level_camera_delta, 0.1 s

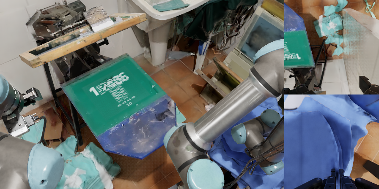R 516 1256 580, 1 100 0, -38 0 -93, 9. L -351 652 428, -24 87 43, -86 1 -51, 88. Camera 1081, 0 81 59, 100 0 0

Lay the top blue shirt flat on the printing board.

R501499500500500500491
